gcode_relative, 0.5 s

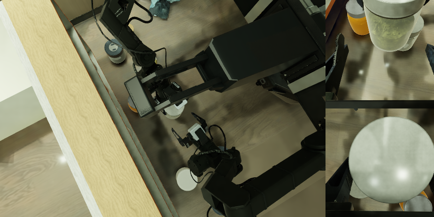R 275 -4 249, -11 53 -84, 98 20 0, 82. L 267 77 233, 19 -88 -44, -98 -21 0, 97. Camera 382 118 1055, -8 -16 -98, -89 46 0

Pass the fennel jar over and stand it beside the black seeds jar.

T1 G91 G1 X1.5 Y5.1 Z0.1 A-0.1 B0.0 C0.2 S59.2
T2 G91 G1 X0.0 Y0.0 Z0.0 A0.0 B0.0 C0.0 S97.4
